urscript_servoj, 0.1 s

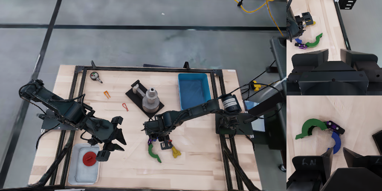R joints 13 116 84 -54 -2 0, -83 -75 57, -6 7 -100, 98 20 -4, 25. L joints -26 82 83 -46 -1 160, -185 104 292, -32 -63 -71, -95 22 23, 22. Camera -297 23 1031, 42 1 -91, 3 -100 1
servoj([0.2219, 2.0170, 1.4677, -0.9372, -0.0426, -0.0020]) # right
rq_move(174) # right
servoj([-0.4580, 1.4260, 1.4468, -0.8066, -0.0107, 2.7963]) # left
rq_move(185) # left

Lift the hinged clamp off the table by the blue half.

servoj([0.2269, 2.0536, 1.5121, -0.9730, -0.0294, 0.0267]) # right
rq_move(178) # right
